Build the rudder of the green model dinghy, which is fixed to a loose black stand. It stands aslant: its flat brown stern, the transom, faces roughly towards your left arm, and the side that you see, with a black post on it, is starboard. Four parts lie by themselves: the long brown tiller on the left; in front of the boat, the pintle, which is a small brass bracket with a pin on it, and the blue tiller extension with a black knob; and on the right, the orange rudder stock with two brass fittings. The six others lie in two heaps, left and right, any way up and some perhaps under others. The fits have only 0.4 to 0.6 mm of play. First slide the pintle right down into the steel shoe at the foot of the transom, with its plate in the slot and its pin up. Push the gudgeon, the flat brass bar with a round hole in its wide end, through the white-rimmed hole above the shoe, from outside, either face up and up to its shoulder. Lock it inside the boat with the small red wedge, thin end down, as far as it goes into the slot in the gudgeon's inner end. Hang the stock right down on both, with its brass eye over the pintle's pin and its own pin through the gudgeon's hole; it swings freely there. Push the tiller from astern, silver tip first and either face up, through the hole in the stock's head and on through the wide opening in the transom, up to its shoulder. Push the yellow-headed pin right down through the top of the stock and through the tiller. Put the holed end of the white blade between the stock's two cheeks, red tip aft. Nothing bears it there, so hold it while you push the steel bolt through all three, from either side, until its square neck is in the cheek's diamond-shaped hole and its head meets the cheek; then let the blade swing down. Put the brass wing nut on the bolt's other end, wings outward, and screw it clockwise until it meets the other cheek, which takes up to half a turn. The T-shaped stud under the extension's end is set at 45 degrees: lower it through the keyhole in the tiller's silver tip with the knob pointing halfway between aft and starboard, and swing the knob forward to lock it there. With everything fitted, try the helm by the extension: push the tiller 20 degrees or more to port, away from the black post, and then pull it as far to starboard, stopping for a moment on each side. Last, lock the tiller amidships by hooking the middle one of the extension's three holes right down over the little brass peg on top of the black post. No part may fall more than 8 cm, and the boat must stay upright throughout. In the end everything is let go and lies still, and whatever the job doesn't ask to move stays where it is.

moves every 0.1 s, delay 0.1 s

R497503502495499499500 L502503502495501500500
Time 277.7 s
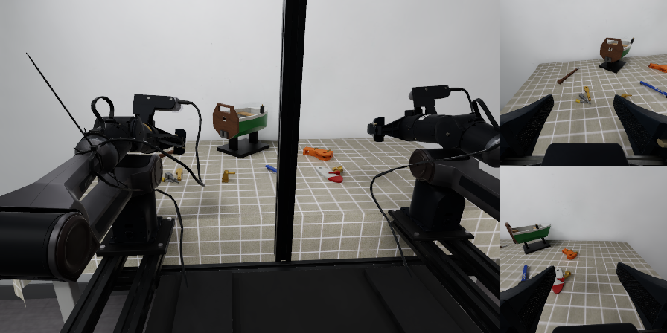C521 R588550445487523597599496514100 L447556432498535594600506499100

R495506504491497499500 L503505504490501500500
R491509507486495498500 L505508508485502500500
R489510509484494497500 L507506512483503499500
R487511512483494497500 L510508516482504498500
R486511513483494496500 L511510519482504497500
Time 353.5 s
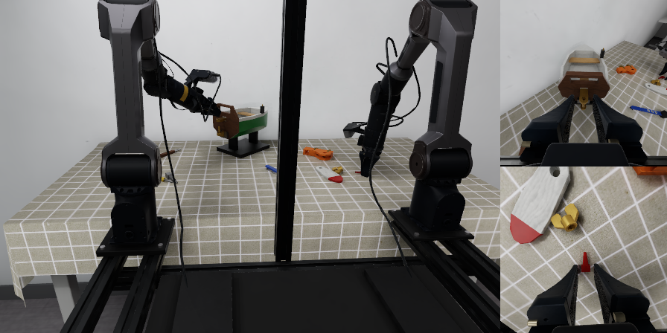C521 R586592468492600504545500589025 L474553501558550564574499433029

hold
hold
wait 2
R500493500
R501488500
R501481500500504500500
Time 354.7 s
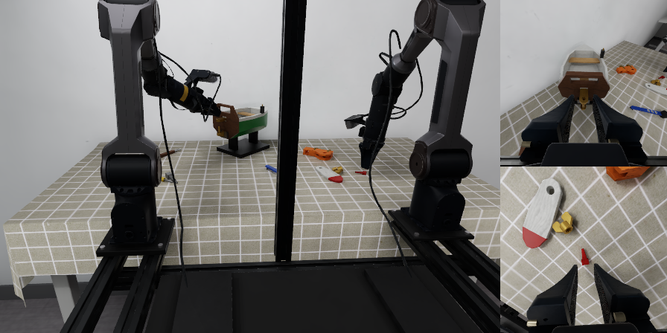C521 R586585468492600504560502580026 L474553501558550564574499433029

R503489501499525501500
R503489501499525501500
R503489501499524501500
R502489501498525501500
R502490501498525501500
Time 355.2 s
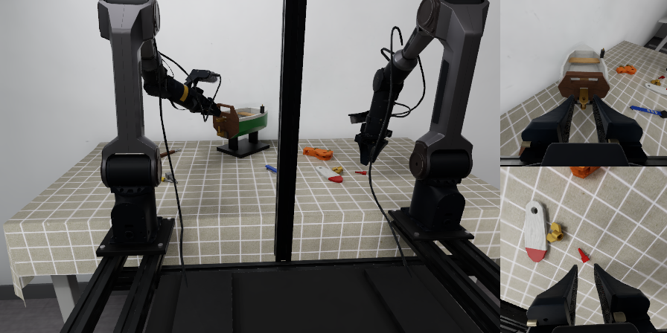C521 R586582468492600504583505555026 L474553501558550564574499433029

R503490500498525501500
R503491500499525501500
R503491501499525501500
R503491501499525501500
R502491501498525501500
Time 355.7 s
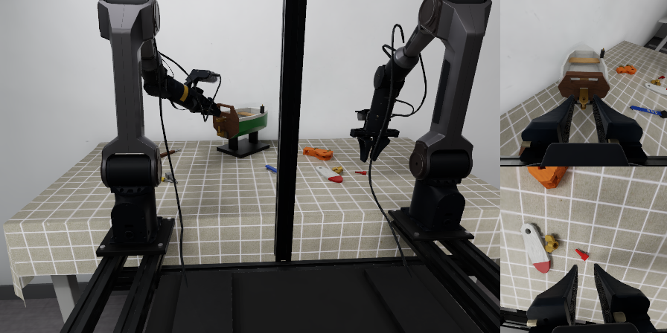C521 R587581468492600504597507522026 L474553501558550564574499433029

R502491501498525501500
R502491501499525501500
R502492500499525501500
R502492500499525501500
R502493500498525501500
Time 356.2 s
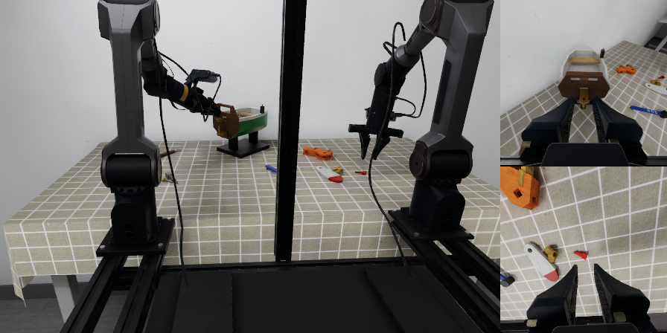C521 R587579468492600504599509487026 L474553501558550564574499433029

R502493500498525501500
R502494501499525501500
R502494501499525501500
R502494501499525501500
R502494501499525502500
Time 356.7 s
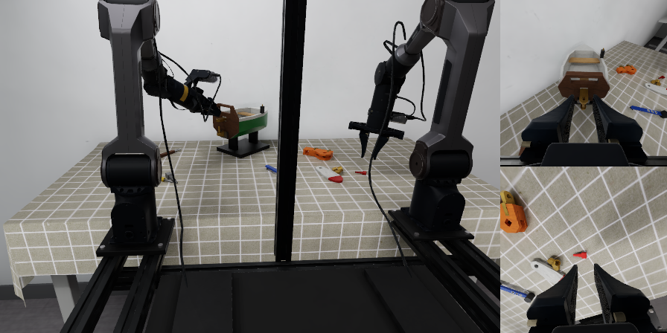C521 R587578467492600504588509454026 L474553501558550564574499433029

R502494500498525502500
R502495500498525502500
R502495500498525501500
R501496501499525501500
R501496501499525502500
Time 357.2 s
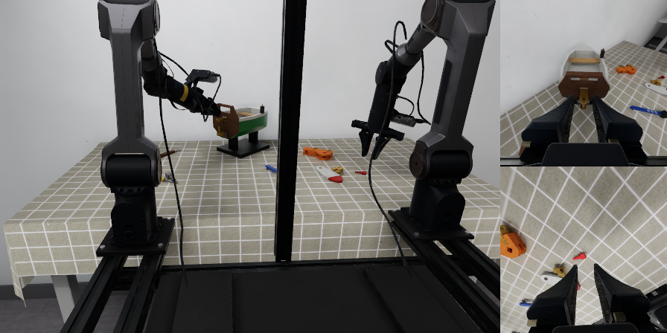C521 R588578467492600503567508426026 L474553501558550564574499433029

R501497500499525502500
R501497501499526502500
R501498501499526502500
R501498500498526501500
R501499500498526501500
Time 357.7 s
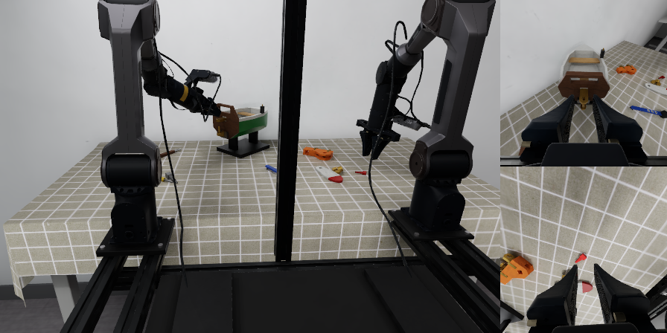C521 R588578467492600503537506407026 L474553501558550564574499433029

R501500499498525502500
R501501500499525502500
R501502500499525502511
R501502500498526501511
R501503500498526501505
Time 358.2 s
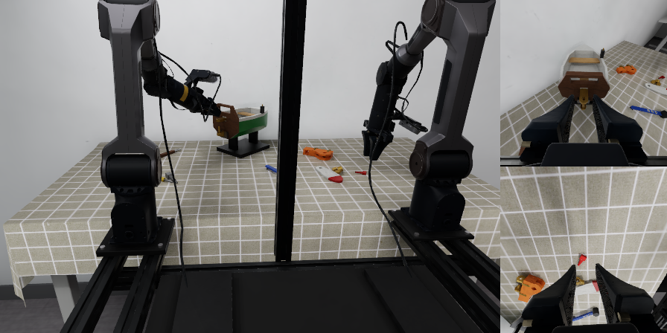C521 R588579467492600503507504400031 L474553501558550564574499433029

R501504500498526502500
R501505500498525502500
R501506499498525502500
R501506499498523501500
R501506499498521501500
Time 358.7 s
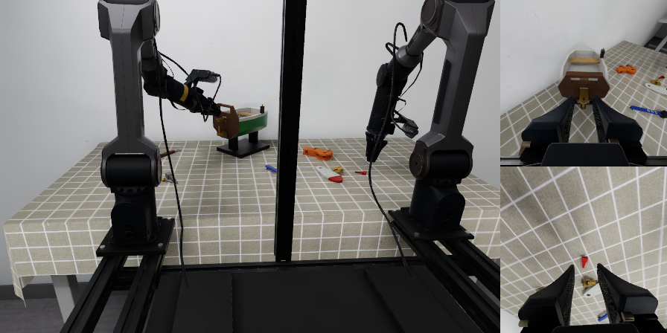C521 R588580467492600504469501405036 L474553501558550564574499433029

R501504500499513501500
R501503499499507501500
R501502499
R501502499
hold
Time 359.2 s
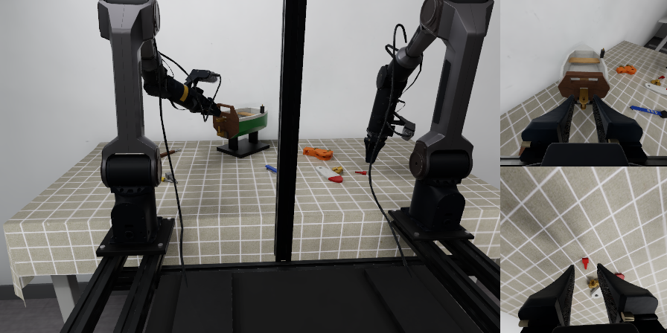C521 R588581467492600504456500410036 L474553501558550564574499433029

hold
hold
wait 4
R499502500502499504500
R498504500504499508500
R498507501507498512500
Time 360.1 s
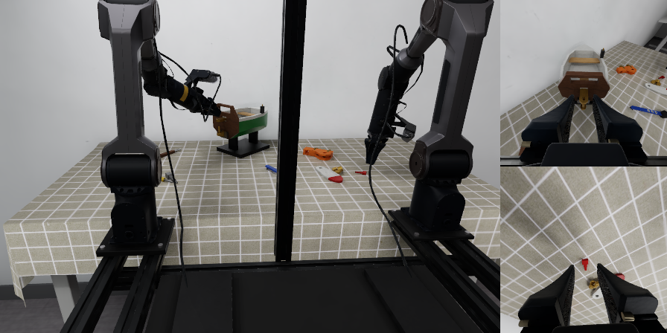C521 R589582466489599504454499411036 L474553501558550564574499433029

R497507502509498514500
R497506503510498514500
R498506504510498514500
R498505504510498513500
R498506503509498513500
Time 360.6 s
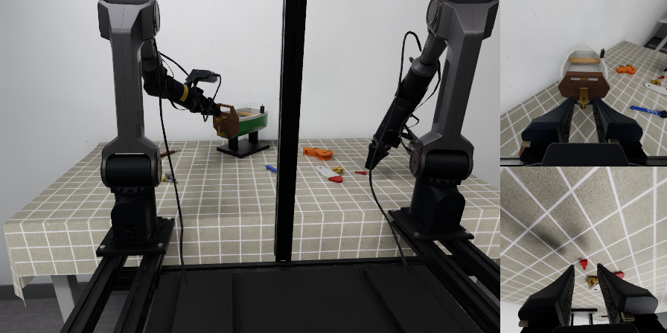C521 R588585466470594514455499411036 L474553501558550564574499433029

R497507503508499512500
R496507504508499510500
R495507504506498507500
R494506504504498503500
R494506504502498502500
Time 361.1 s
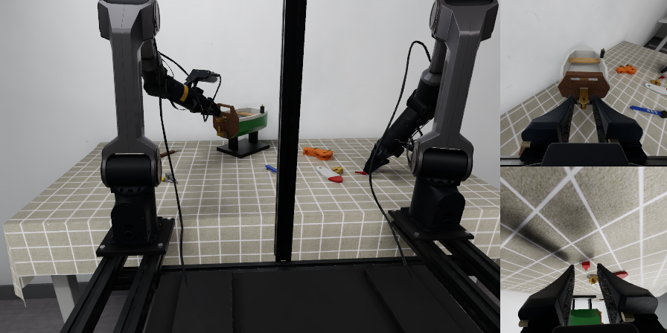C521 R587589467457587523455501411036 L474553501558550564574499433029

R496504502
R496505501
R496505501
R496504501
R497502501
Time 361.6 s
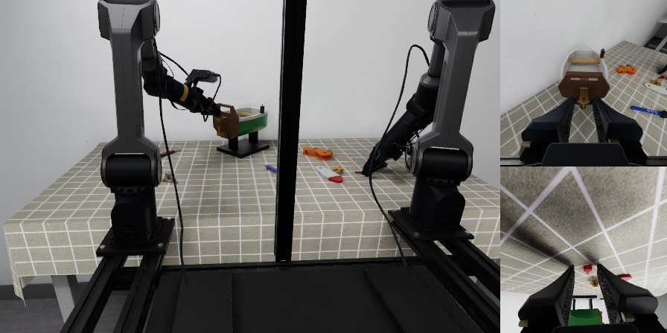C521 R587591468456586524454501411036 L474553501558550564574499433029

R497502500
R497502499
R498502499
R498502499
R498502499
R498502499
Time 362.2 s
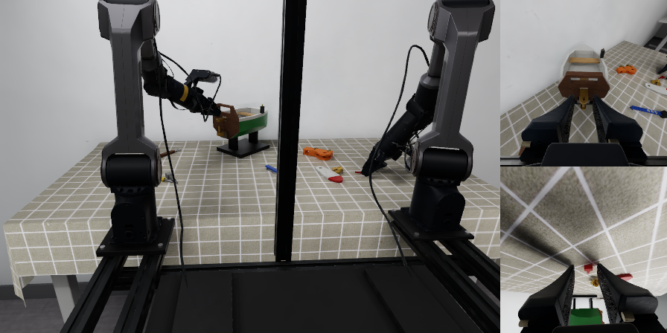C521 R586591469455586525454502411036 L474553501558550564574499433029

R498502499
R498502499
R498502499
R498502499
R498502498
R498502498500499499465
R498502498500499499465
R500501499500500499480
R502501500500500499489
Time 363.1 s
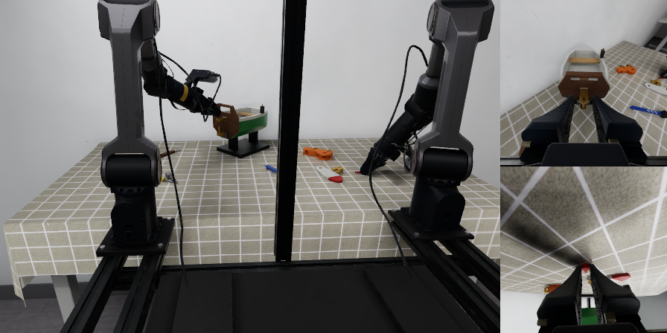C521 R585591468454586524456501410013 L474553501558550564574499433029

R502501500500501499489
R502501500500501499489
R502501500
R502501500
R502501500
R502501500
R502501500
R502501500
R502501500
R502501500
R502501500
R502501500
R502501500
R502501500
R502501500
R501495501501500499490 L499489501504502499500
R501488501501499499490 L499477503508504499500
R497481503505495497490 L499467504512507498500
R492474506509490496490 L500460506514509497500
R485470509513486495490 L499469507513510496500
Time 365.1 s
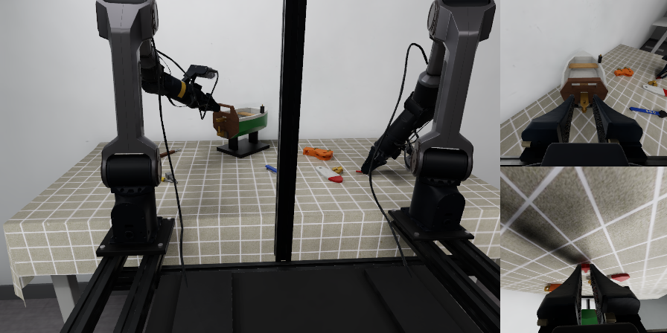C521 R585589468457587524458505409013 L474548501562545564571503430029

R482469511514483495490 L499480507510511495500
R481468513516482494490 L499500506505510494500
R480468514516481494490 L499516506501509493500
R480468514517480494490 L499522506498507494500
R479468514517480494490 L499522506498506494500
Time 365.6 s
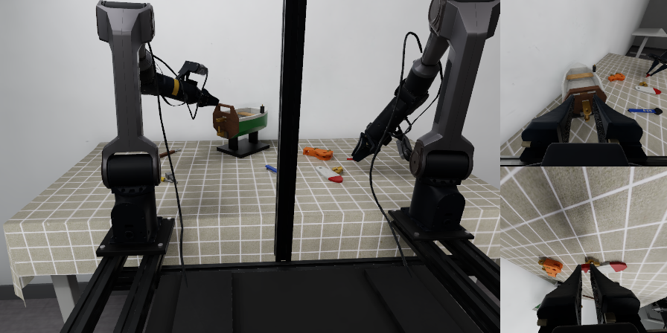C521 R578580471458586530480523405013 L474546503573536558561504421029

R479469513517480494490 L499512505499503496500
R478468513517480494490 L499504503
R478468514517480494490 L499499503
R477468515517480494490 L499497503
R476468515517480494490 L499497503
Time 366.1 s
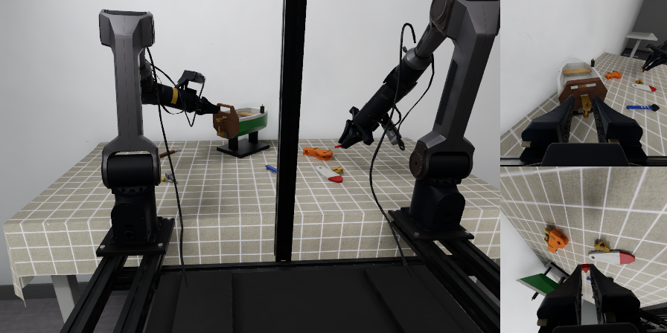C521 R569571475456583534509542410013 L474551503576535555558500419029

R476468514517480494490 L499498504
R475468514517480494490 L499498503
R475468514517480494490 L499499502
R474468515518481494490
R474468515518481494490
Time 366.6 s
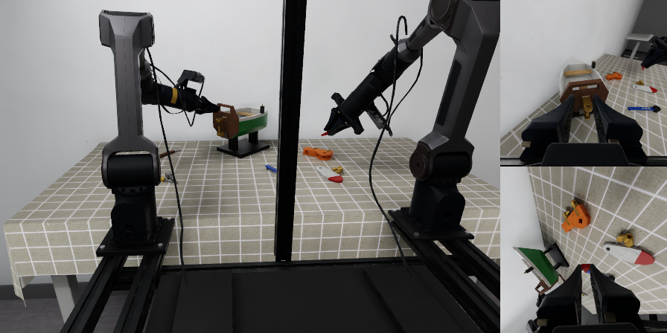C521 R559563480453579538536557426013 L473550504576534555558500419029

R473469515518481493490
R473470515517480493490
R472472515517481493490
R472473515517481493490
R471474515517481493490
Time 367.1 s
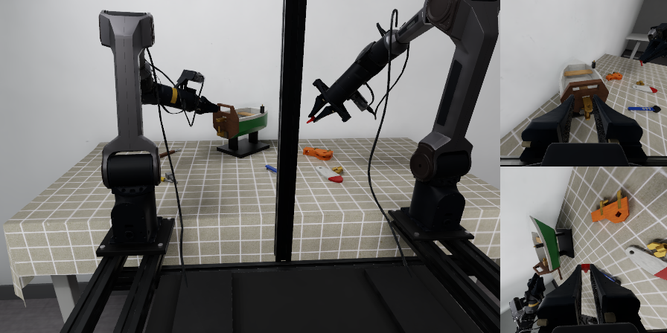C521 R547554486449575542558566453013 L473550504576533555558500419029

R470474516517481493490
R469475516517481493490
R469476516518482492490
R469477517518482492490
R469477517518482492490
